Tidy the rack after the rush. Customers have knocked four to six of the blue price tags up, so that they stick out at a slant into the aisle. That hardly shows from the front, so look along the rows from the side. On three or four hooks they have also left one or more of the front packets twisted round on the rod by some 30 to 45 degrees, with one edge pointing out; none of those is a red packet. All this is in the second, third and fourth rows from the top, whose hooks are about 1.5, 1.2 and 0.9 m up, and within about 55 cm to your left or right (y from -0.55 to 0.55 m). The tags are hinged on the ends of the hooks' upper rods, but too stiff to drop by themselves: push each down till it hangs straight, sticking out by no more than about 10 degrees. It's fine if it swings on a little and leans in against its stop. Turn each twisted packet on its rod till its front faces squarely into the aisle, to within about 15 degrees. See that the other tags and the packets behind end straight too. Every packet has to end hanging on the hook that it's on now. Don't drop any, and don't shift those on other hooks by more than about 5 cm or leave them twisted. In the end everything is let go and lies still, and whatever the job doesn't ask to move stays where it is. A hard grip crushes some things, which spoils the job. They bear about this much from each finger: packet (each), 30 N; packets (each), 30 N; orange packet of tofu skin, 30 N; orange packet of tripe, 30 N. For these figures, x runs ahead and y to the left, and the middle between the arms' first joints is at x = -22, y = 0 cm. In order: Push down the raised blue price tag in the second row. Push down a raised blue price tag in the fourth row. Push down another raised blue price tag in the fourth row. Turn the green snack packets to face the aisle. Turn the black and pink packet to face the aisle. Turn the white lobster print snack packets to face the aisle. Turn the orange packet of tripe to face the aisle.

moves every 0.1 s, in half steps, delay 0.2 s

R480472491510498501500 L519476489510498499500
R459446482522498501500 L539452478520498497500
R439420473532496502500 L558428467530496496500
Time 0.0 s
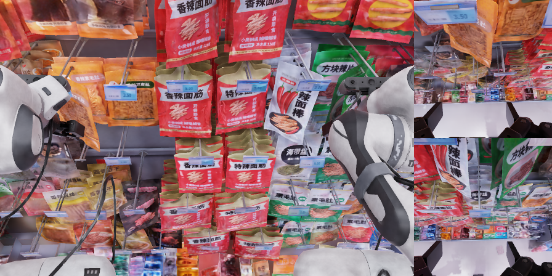C546 R591662409501587550600499499088e576622256 L409660406497586551600504499088e429620253

R426406464538496502500 L573416456538496494500
R420406458540496504500 L577414448540496492500
R420410454540496504500 L579418444540496492500
R442442463530496506500 L559446455530496492500
R463472474518498505500 L540474466518496493500
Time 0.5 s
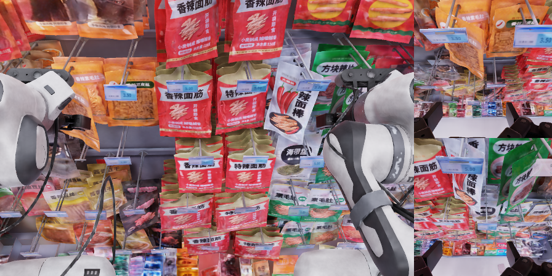C546 R581645405500575566600498502088e576633248 L419645402497575566600503501088e430631245

R481496485508498504500 L521496479508498494500
R486506493 L517504489
R488508497 L514506493
R488506499 L514504495
R490504499 L514502495
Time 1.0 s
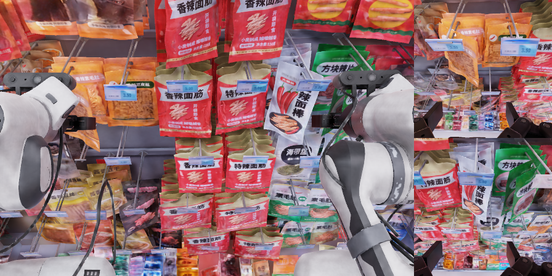C546 R578641402499570572600499502088e577643244 L422642399497570572600501503088e430642240

R492500500 L510500495
R494498500 L506500494
L502498496
hold
hold
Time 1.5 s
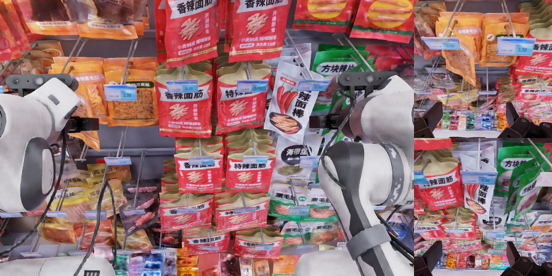C546 R576642402498570572600500503088e578643243 L424642398498570572600500503088e430643240

hold
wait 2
R521518511502494504500 L509508515497494490500
R543538522504488506500 L518516529495490478500
R555548529504484508500 L524520537493486474500
R562560533503480510500 L525522547492484471500
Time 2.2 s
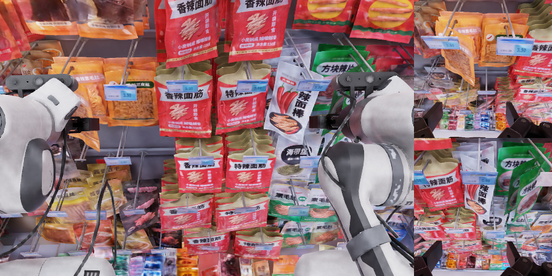C546 R577643402496569572600502504088e579643244 L425642398500570571600495505088e430642240

R566566538504480508500 L527522556492484470500
R568568540502480508500 L527522560492484470500
R566574542500482508500 L527522560492484468500
R562578541500484508500 L529524560490484467500
R560580543498484508500 L531522560490484467500
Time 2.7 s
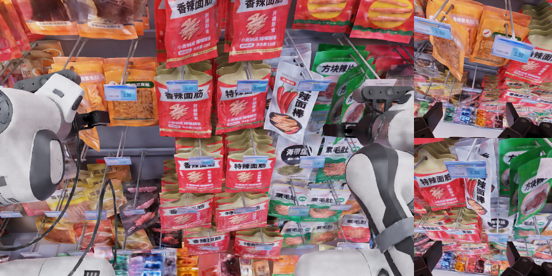C546 R587654407481566573598513515088e585641245 L431648404508573568596476515088e430634244

R554586541497486510500 L531520558492484468500
R550590541495486512500 L531516558492484468500
R548594541493488512500 L529514556494484468500
R540572532496492506500 L520506545495488478500
R536576532494494506500 L514500543497486478500
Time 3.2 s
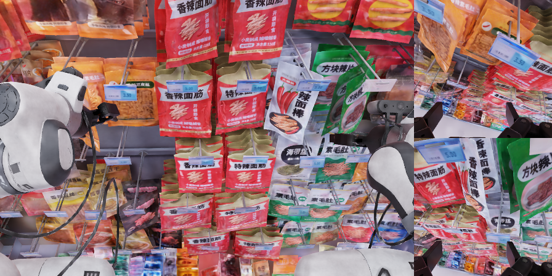C546 R594669413468563570595524522088e593633250 L437654411517574565587458526088e429624249

R534580532492496508500 L512496541499484478500
R536592532491496510500 L512494543501482474500
R533580528494496508500 L508494536501484480500
R527584527491498510500 L504496536503484478500e507470526
R525588527489500509500 L502496536505482476500
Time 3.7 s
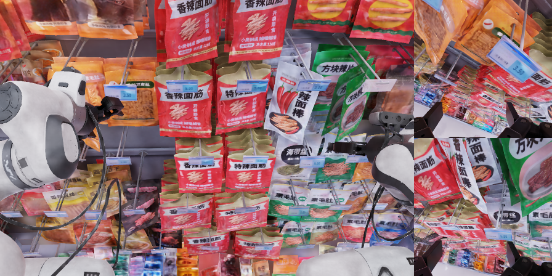C546 R596683417460563567591534523088e604625258 L440656415522573565577446534088e428619253

R522596529487502511500 L500496536505480474500
R523582525490502507500 L494500532505482482500
R521586525490504507500 L492508538503482482500
R521590525490504507500 L494512546503484480500
R519600525487504509500 L495518552503482478500
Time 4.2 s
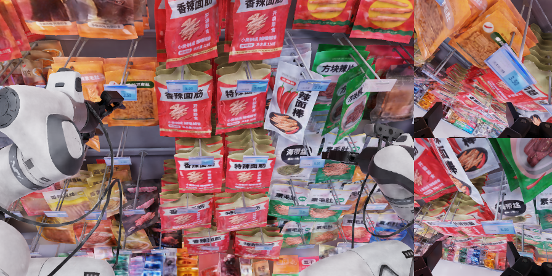C546 R595697421454562564587545519088e615620269 L442655419526568569565435540088e427616256

R521580521490502505500 L496518544503488484500
R521582521490502503500 L494520546502492492500
R521586521490504503500 L489518549502496496500
R521588519492504504500 L487516549
R517596519492504502500 L487512553e493450564
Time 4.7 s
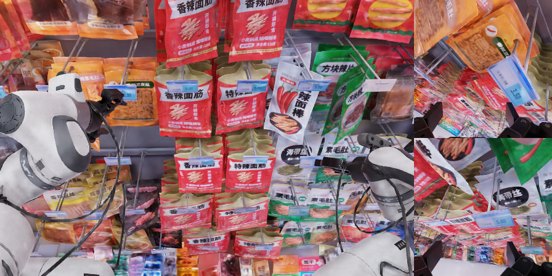C546 R593711424450561561583554513088e626619282 L442659424527565571556429543088e426611262

R517600519492504502500 L487506555e496450566
R517592517492502500500 L485500555
R517596517492502500500 L485496551
R517598519494502500500 L488494545
R517596519496502500500 L488492541
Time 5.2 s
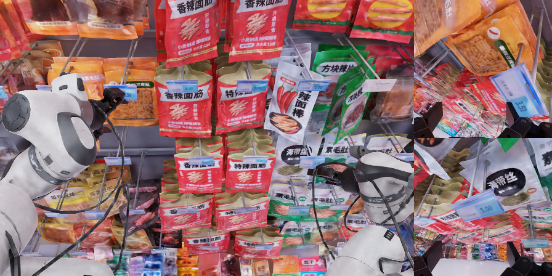C546 R591725425448562559580560507088e637622294 L442662429528565571554428544088e424606268

R513598521498502500500 L488492535
R509598521500502500500 L486492533
R509602521500504500500 L486492531
R511580519 L484492529
R509582519 L485492519
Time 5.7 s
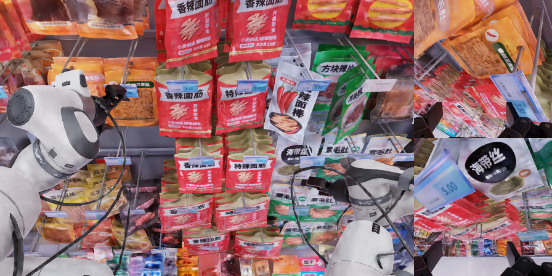C546 R589744427448564557578562502088e647631309 L443662432528565570554429545088e424603272

R511586519 L483492509
R511600519504502494500 L484492501
R511586517504500494500 L484492499e510506493
R507590518504500494500 L483496489504500500500e511512483
R509594521506500492500 L481502479502500500500
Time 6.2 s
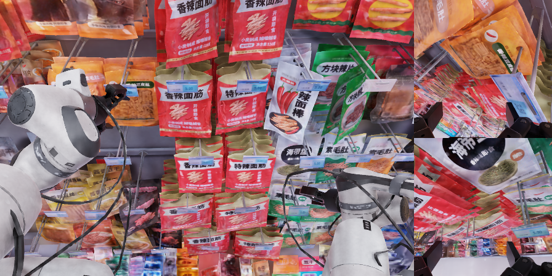C546 R586758427448564557577563499088e654645318 L443662433528565571554429544088e424603272

R509604521506500492500 L478508471
R511590519506500492500 L477508473500500502500
R509594521506500492500 L476518471498502500500
R511596523507500490500 L474528469496502496500
R511606523507500490500 L470536466494502494500
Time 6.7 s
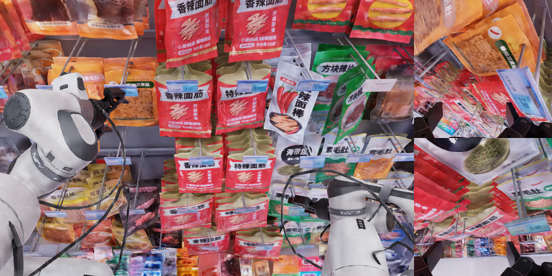C546 R583772429448564557577564498088e658660324 L442663429530565570553428545088e424605269

R513586519507500490500 L469528474
R513586525507500490500 L465542476492502492500
R514584529507500490500 L463558476489502487500e500498504
R516580529507500488500 L461564478489502487500e499492510
R520568533507498488500 L457576486487502487500
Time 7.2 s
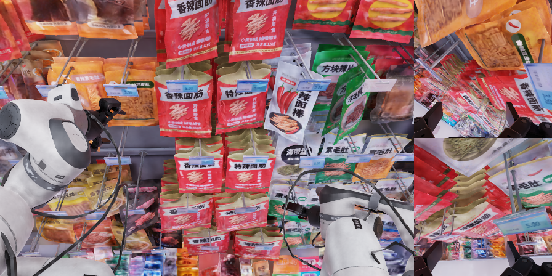C546 R581786431449564558577564498088e658674329 L440671424534568565548428550088e424606267

R522556539505498490500 L454582494483502487500
R524546543505498490500 L452590497479502485500
R526534533505498488500 L460568504485502489500
R526528531505496490500 L459572510484502491500
R526522531505498490500 L461576514484502491500
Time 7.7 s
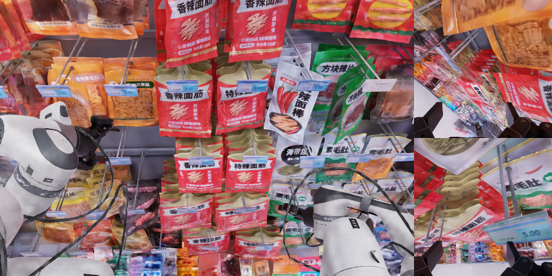C546 R580793437450564558578563498088e657682334 L435685420542571557540429558088e422603272

R528518536505498490500 L459584516483502489500
R526516529504498492500 L465564518486502493500e493456594
R525514525502498492500 L463568522488500493500e492458602
R525514523502498494500 L459572524488500495500
R525512521502498494500 L451586521486498495500
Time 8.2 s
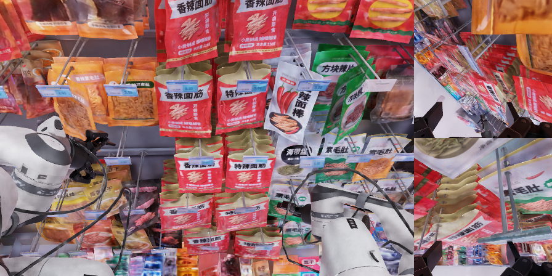C546 R580795441450564559578562499088e656684337 L432698419547573550535433565088e419597284

R525510519 L457568522490500497500
R525510517 L457572522492498498500
R523510515 L455578524494498498500
R523510515 L451588521494496498500
R524510505 L447598521494496500500
